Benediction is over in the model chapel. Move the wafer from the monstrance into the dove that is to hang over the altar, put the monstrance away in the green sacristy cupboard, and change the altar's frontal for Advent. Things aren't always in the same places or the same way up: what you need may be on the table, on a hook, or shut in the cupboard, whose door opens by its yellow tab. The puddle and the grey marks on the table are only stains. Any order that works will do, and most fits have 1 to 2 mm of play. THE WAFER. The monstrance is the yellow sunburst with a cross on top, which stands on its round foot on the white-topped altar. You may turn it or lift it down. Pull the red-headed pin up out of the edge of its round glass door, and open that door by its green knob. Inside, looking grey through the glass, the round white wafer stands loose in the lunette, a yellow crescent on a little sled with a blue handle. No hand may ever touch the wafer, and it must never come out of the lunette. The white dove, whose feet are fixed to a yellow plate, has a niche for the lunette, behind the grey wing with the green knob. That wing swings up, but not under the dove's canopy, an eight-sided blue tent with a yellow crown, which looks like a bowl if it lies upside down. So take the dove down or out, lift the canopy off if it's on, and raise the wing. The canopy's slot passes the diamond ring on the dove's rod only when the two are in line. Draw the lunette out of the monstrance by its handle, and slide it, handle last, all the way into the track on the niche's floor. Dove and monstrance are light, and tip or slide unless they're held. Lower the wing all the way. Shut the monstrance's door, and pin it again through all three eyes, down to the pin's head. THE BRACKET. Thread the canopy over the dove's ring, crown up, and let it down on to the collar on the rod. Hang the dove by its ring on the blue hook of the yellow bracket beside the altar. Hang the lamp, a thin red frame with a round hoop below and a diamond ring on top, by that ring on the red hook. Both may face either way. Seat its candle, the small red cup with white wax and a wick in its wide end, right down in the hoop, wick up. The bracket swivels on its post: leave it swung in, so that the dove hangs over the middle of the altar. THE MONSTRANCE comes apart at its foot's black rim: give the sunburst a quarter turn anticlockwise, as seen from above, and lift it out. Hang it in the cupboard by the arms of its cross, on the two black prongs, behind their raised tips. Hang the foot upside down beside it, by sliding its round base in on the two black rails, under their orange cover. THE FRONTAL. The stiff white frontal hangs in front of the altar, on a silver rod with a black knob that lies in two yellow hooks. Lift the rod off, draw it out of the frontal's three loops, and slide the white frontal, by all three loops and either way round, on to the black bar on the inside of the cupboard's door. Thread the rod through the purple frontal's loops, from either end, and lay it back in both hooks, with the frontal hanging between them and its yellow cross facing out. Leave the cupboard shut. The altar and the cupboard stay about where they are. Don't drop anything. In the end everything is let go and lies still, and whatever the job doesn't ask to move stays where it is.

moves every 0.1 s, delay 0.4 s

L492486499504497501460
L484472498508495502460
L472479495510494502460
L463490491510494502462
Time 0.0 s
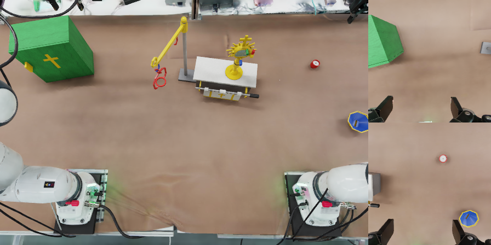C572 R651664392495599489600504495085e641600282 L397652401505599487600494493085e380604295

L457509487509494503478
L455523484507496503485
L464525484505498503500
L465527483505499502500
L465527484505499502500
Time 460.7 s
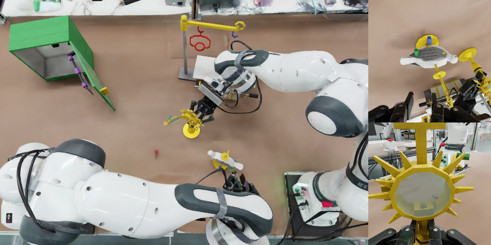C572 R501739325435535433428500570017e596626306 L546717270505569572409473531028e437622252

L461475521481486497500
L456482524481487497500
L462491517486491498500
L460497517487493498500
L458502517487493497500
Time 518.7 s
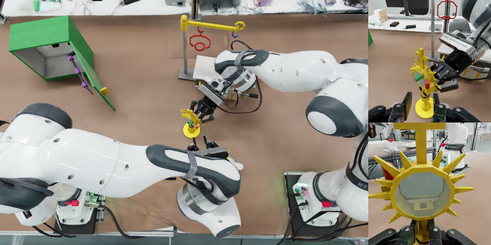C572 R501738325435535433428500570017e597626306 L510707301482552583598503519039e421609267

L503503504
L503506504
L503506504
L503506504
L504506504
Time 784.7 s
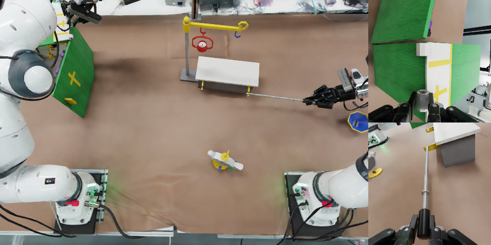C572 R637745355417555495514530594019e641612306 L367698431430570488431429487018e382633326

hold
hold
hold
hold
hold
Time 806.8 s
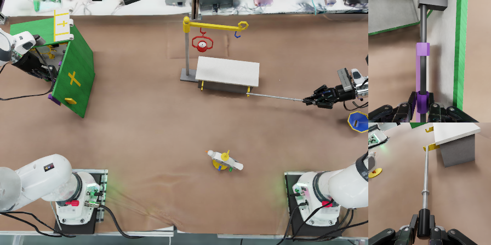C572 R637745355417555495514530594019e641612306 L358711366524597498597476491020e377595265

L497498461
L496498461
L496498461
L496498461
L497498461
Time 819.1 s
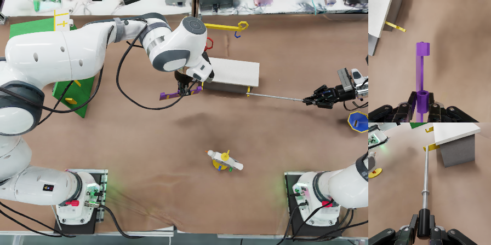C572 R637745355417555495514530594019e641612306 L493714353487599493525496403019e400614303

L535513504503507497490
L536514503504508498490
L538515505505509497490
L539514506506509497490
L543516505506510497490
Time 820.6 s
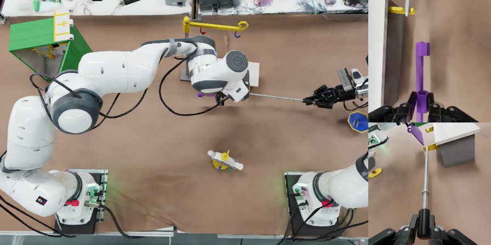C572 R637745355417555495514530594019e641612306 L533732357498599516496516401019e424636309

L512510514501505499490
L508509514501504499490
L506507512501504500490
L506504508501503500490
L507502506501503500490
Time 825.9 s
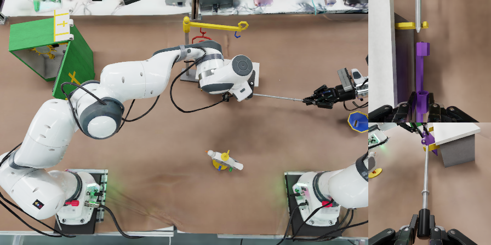C572 R637745355417555495514530594019e641612306 L542743368501597523486523404019e433650309

L506508503
L505507501
L504506500
L503505500
L503505500
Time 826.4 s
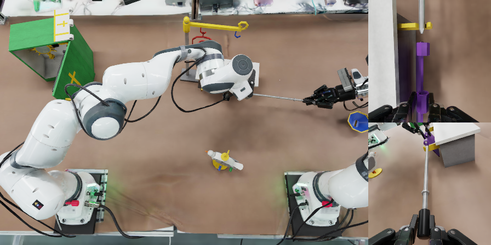C572 R637745355417555495514530594019e641612306 L543744370501597523486523404019e434653309

L503505500
L503506500
L503506500
L503506500
L503506500
L503506500
L503505500
L502504500
L501502499
hold
L499498499
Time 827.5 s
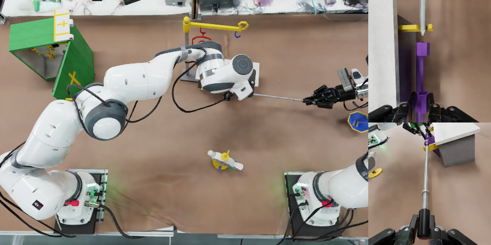C572 R637745355417555495514530594019e641612306 L543745370502597523486523404019e435654309

L498498499
L498498499
L498499498
L498499498
L498499498
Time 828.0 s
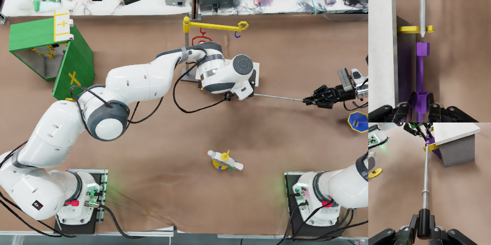C572 R637745355417555495514530594019e641612306 L544746370502598522486522403019e436656309

L498499498
L498499498
L498498499
L499498499
L500498499
L500498499
L500498499
L500498499
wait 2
R499500500 L500498499
L500498499
R498500500 L500498499
R497500500 L499498499
R494500501 L499498500
R492500501 L499498500
R491500501 L498499501
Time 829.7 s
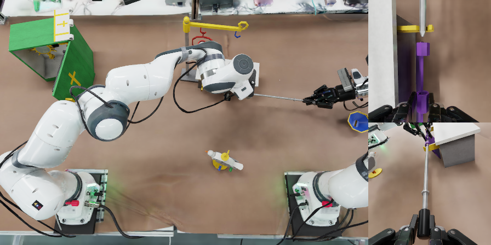C572 R637745355417555495514530594019e641612306 L544746370501598522487522403019e436656309

R490500501 L498499501
R489501500 L498499500
R489501500
R488501499
R488501499
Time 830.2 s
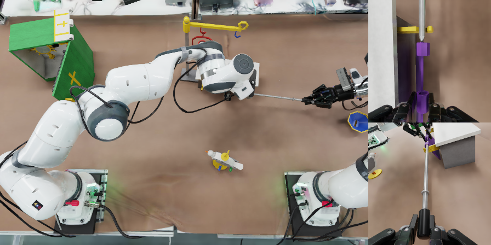C572 R636744355416554495514530594019e641612306 L544746370501598522487522403019e436656309

R490501498
R493500497
R495500497
R497500496
R497500496
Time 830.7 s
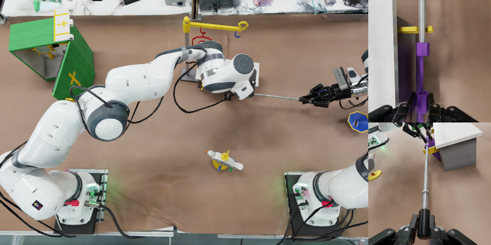C572 R633745356416554495513529595019e640612306 L544746370501598522487522403019e436656309

R497500496
R497500496
R497500496
R497500497
R497500497
R499500498
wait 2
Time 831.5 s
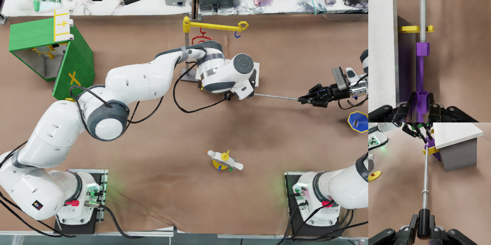C572 R632745356416554495513530595019e639612306 L544746370501598522487521403019e435656309

L502500499
L502500500
L502500500
L502500500
L502500500
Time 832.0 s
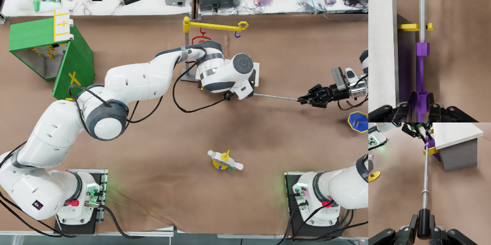C572 R631744356416555495514530594019e639611305 L543746370501598522486521403019e435655309

L502500500
L502500500
R499501500 L502500500
R497501500 L502500500
R492501501 L502500500
R487500502 L502500500
R484500503 L502500500
R481499503 L502500500
R481499503 L502500500
R480499503 L502500500
R481499503 L502500500
R483499503
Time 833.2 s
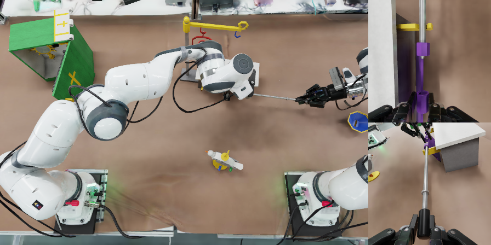C572 R628745356417555495514530594019e638610304 L543746370501598521486521403019e435655309

R485498503
R486498502
R486498502
R486498503
R487498502
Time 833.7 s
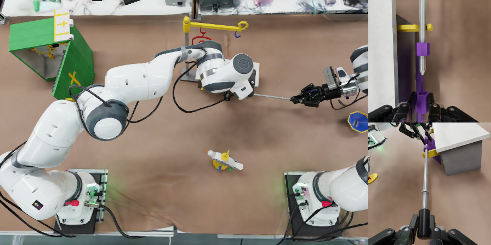C572 R623745357417556495514530594019e636610303 L543745370501598521486521403019e435655309

R490498502
R493499502
R495499502
R495499502
R495499502
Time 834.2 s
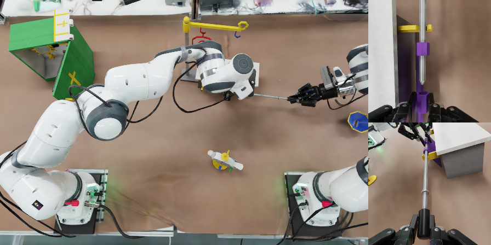C572 R620745357417556495515530594019e636609302 L544745370501598521486521403019e435655309

R495499502
R496499502
R498499501
hold
R502498500
R502498500
R502498500
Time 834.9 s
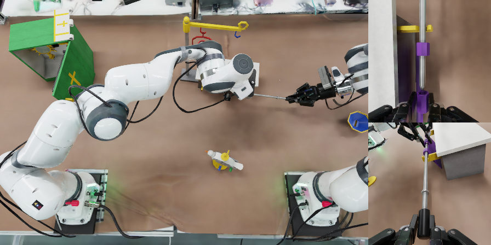C572 R618745358417556495514530594019e635609302 L544745370501598521486521403019e435655309

R502498500
R502498500
R502498500
R502498501
R502498501
R502498501
R502499500
R501499500
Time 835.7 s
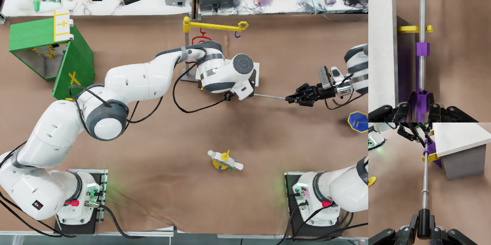C572 R618745358417555495514530594019e635609302 L544745370502598522487522403019e435655309

R500498501
R499496502
R497496502
R495496502
R492496502
R490496502
R488496502
R487497502
R486498502
R486498502
R488499501
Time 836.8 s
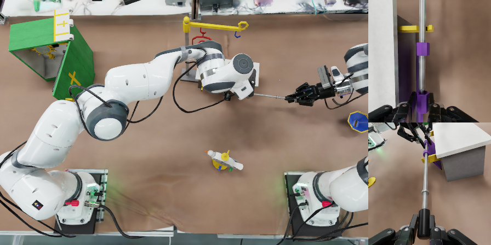C572 R617744358417555495514530594019e636609301 L544746370501598522487522403019e435655309

R491499501
R493499500
R494499500
R494499500
R494499500
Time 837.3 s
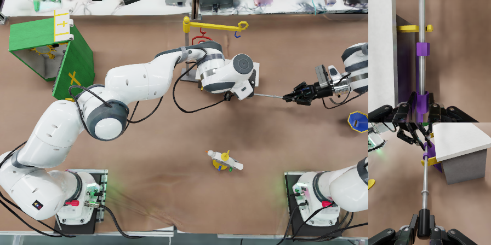C572 R614744359417555495514530594019e635608301 L544746370501598521487521403019e435656309

R494499500
R495499500
R497500500
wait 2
R503500499
R503500499
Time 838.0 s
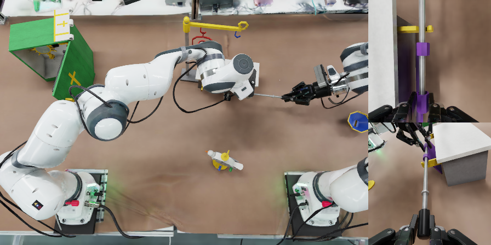C572 R612744359417555495514530594019e635608300 L544746370502598522487522403019e435656309

R503500499
R503500499
R503500499
R503500500
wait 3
R498500500
R495500501
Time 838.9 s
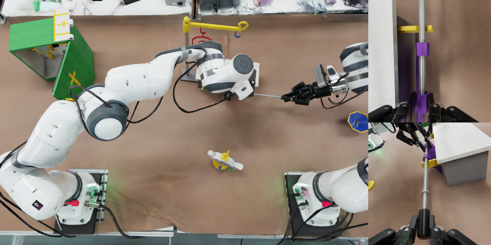C572 R612744359417555496515530594019e635608300 L544746370501598522486522403019e435656309

R491500501
R486500502
R482501502
R480501502
R480501502
R480501502
R480501502
R480501502
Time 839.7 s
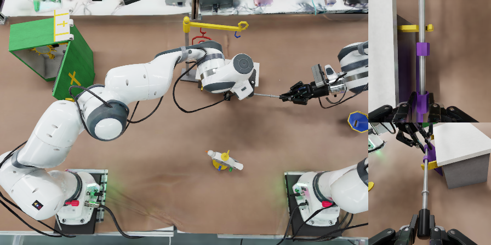C572 R610744359416555496514530594019e634608300 L544746370501598522486522403019e435656309

R479501502
R479501502
R479501502
R479501503
R480502503
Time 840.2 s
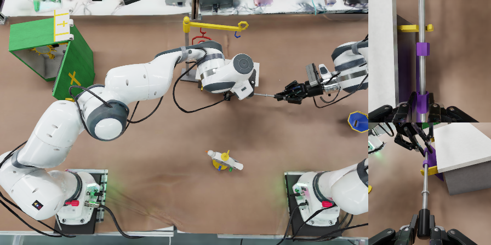C572 R604743360416555495514530594019e632608300 L544746370501598522486522403019e435656309

R480502503
R481502503
R483501502
R485501502
R486501502
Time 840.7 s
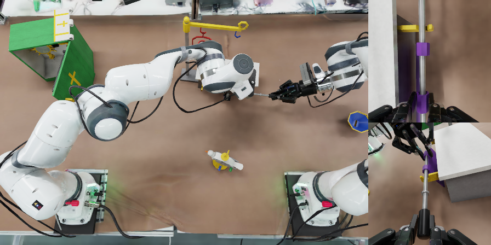C572 R597743361416555495514530594019e630608299 L544746370501598522486522403019e435656309

R485501502
R484502503
R487502502
R490502502
R494502502
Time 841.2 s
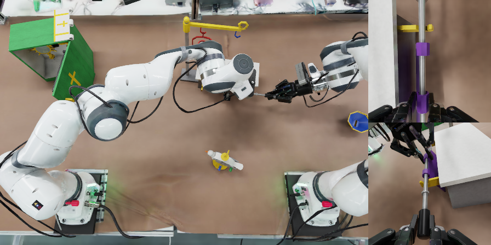C572 R593743362416554495514530594019e629608299 L544746370501598522486522403019e435656309

R495502502
R496502502
R496502502
R496502502
R496502502
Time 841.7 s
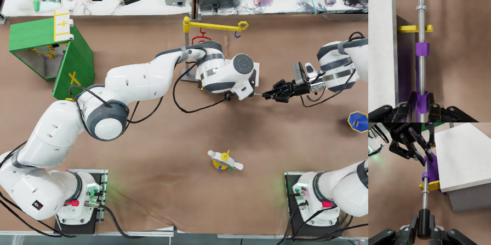C572 R590743362416554495514530594018e628607298 L544746370501598522486521403019e435656309

R496502502
R496502502
R498502501
R500502501
R502501501
R503501501
R503501501
R503501501
R503501501
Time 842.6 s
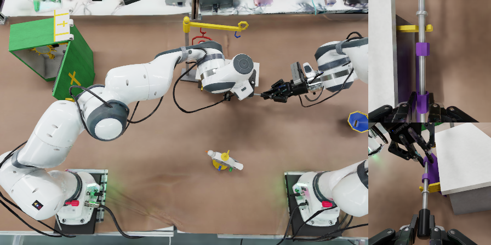C572 R589743362417555495514530594018e628607298 L544746370501598521486521403019e435656309

R502501501
R502501501
R502501501
R502501501
R502496501 L499494500
R501491500 L498489500
R501486500 L498484499
R501481499 L497480498
R501484498 L497483497
R501489496 L496488495
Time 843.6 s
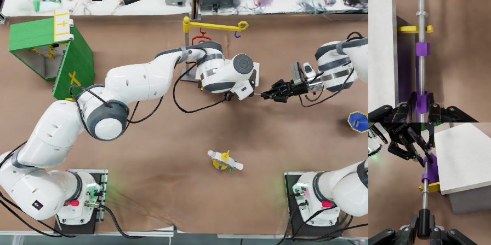C572 R589743362416555496514530594018e628607298 L544745370502598522486522403019e435656309

R502494495 L496493494
R502498494 L496497493
R502499494 L495498493
R502499494 L495498493
R502499494 L495498493
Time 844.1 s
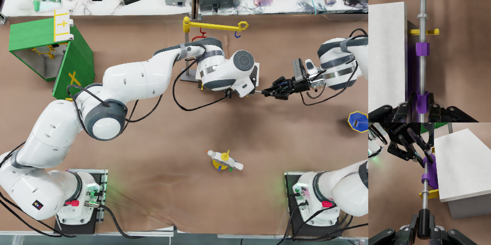C572 R589739364416555496515529595019e630605295 L544741372503597523487523404019e435654309

R502499494 L495498493
R502499495 L495498493
R501500496 L495498495
R501500498 L495498496
L495499498
L495499499
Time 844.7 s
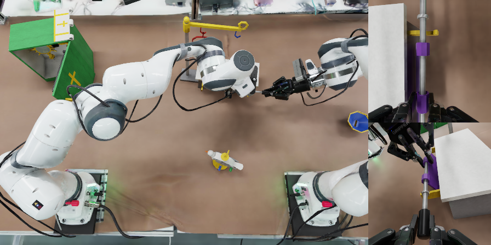C572 R589739363416555496515530594019e630605294 L545741371503597523487523403019e435654309

L495499499
L495499499
L495499499
L496499499
L497499498
L498499498
L498499498
L499499499
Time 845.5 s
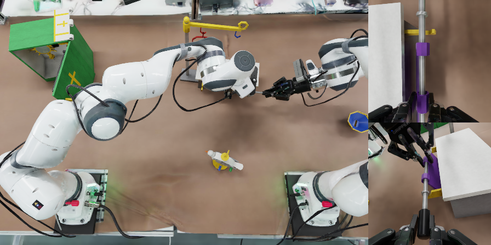C572 R589738362417555496515530594019e631605294 L544741370502598522487522403019e435653309

L499500499
R495501501
R490501501 L499499499
R485502502 L498499499
R481502503
R478502505
R475502506
R474502507
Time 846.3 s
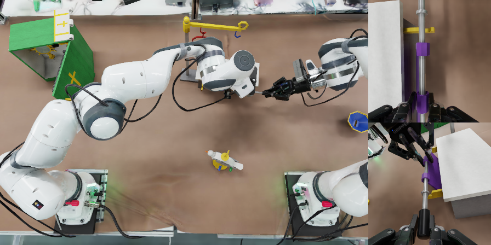C572 R589738362417555495514530594018e630605294 L543740370501598522486522403019e434653309

R474502508 L500500502
R479502507 L500501502
R484503507 L501501502
R488503506 L501501502
R489503506 L501501501
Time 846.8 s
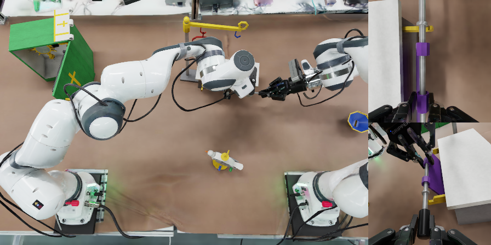C572 R584738362417555494514530594019e629605293 L543740369501598521486521403019e434652309

R490506506 L502504501
R490509506 L502507501
R490511506 L502509501
R490514505 L502512502
R490516506 L502514502
R491518506 L503516502
R492519507 L504517502
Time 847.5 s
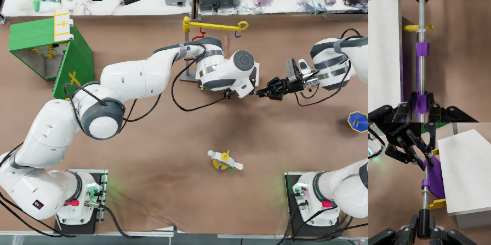C572 R582738362417556494514530594019e628605293 L542740369501598521486521403019e434652309

R493520507 L505517503
R493517508 L505515503
R493514509 L505512503
R493512509 L505509504
R493510509 L505507504
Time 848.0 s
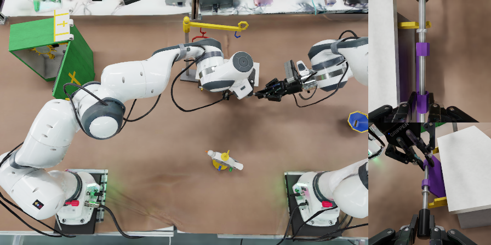C572 R581740361417556494515531594019e627606295 L542743369500598521486521403019e434652309

R493510509 L505507503
R493510509 L506507503
R493510509 L506507503
R493510509 L505507503
R493510509 L506507503
R494509508 L506507503
R497507506 L507506502
R500505504 L508505501
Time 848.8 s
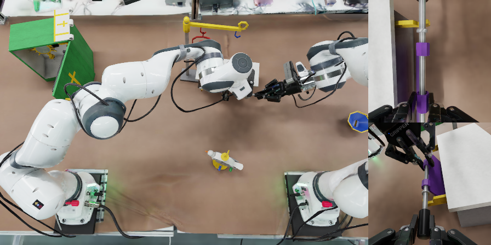C572 R581742361417556494515531594019e626606296 L541744369500598521486520403019e434653310

R501502503 L510503500
R502501502 L510503499
R502501502 L510502499
R502501502 L510502499
R502501502 L510502499
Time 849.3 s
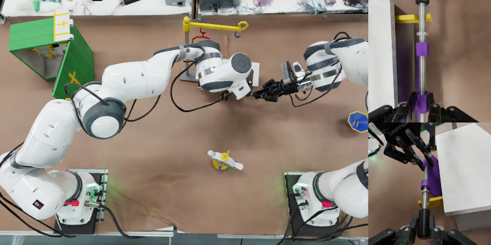C572 R579744363417555495514530594018e624608298 L540745370499598521486521403019e434653310

R502501502 L510502499
R501501502 L510502499
R501500502 L508501499
R501500502 L506501499
R501500502 L505501500
R501500502 L505501500
L505501500
L505501500
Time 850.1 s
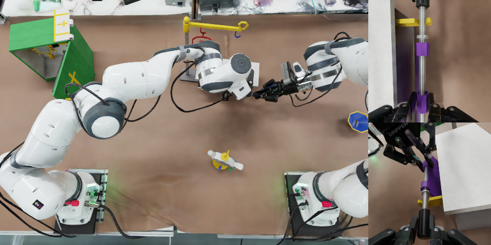C572 R579744363417555495514530594018e624608298 L541746370501598521486521403019e434653310

L505501500
L504501500
L504501500
L504501500
L504501500
L504501500
L504501500
L504501500
L503501500
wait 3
L500501500499500500514
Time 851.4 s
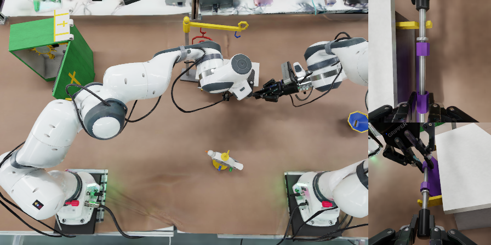C572 R579744363417555495514530594018e624608299 L543746370501598522487522403019e434654310

L500501500499500500511
L500501500499500501511
L499501500499500501505
L496502504
L492503506
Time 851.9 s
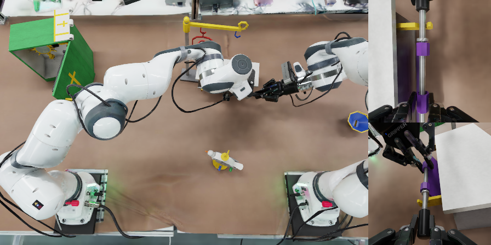C572 R579744363417555495514530594019e625608299 L543746370502598522487522403022e435654309

L491504506
L491504506
L491504506
L491504506
L491504506
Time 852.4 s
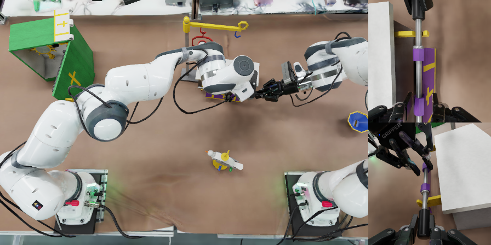C572 R579744363416555495514530594019e624608299 L545745368503598522486522403031e435654309

L490501506
L491498505
L492494503
L493492502
L493483499
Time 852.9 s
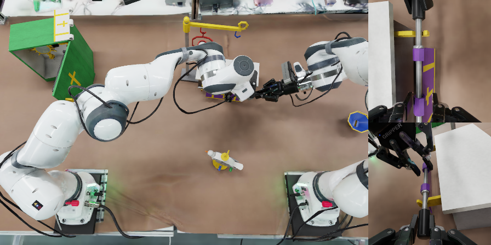C572 R579744363416555495514530594019e625608299 L545745369502598522486522403031e435655309

L493474497
L492464494
L491456492
L490465494
L488477496
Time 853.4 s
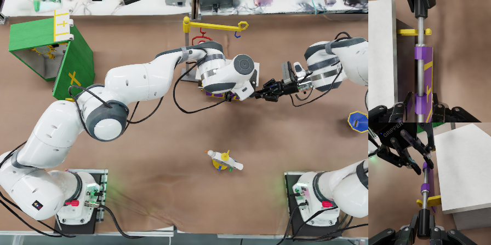C572 R579744363416555495514530594019e625608299 L545744369502598522487522403031e435654309

L488490498
L488498498
L488500497
L488500498
L488500498
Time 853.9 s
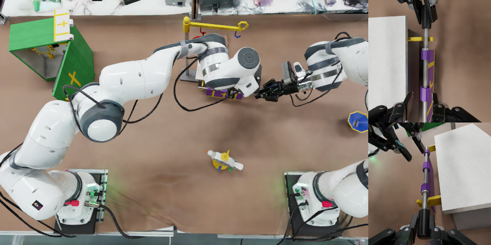C572 R579744363416555495514530594019e625608299 L546733368502597522488522403031e435650307

L488500498
L488500498
L488500498
L489500498
L491498498
L494497498
L497496498
L499498499
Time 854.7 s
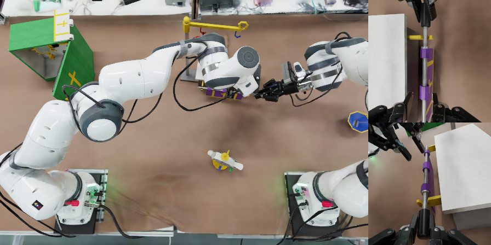C572 R579744363416555495514530594019e625608299 L545733367502598521488521403031e434650307

hold
L501501501
L502502502
L502502502
L503502502
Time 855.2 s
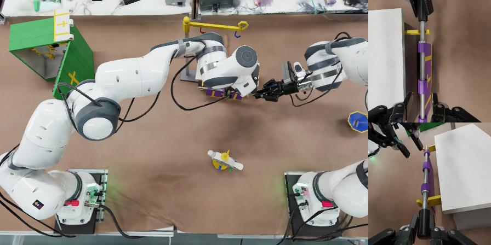C572 R579744363416555495514530594019e625608299 L542732367501598521486521403031e433647308

L503502502
L503502502
L503501502
L503502502
R499500500500499500516 L503501502
R499500500500499500516 L503501502
R499500500500499500516 L503501502
R499500497499499500507 L503502502
R498500492 L503501502
R498500492 L503501502
